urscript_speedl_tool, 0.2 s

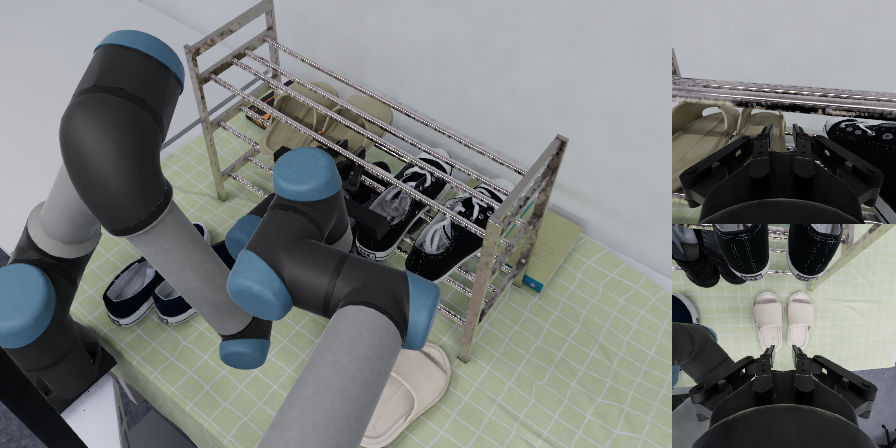R 11 804 496, 16 99 0, 77 -13 -62, 28. L 27 807 827, 57 8 82, 82 -8 -57, 31. Camera 1065, 0 78 63, 100 0 0

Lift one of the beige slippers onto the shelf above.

speedl(in_tool([0.000, 0.000, 0.000, 0.00, 0.00, 0.00]), a=5) # right
rq_move(170) # right
speedl(in_tool([-0.002, 0.000, 0.050, 0.00, 0.00, 0.00]), a=5) # left
rq_move(160) # left
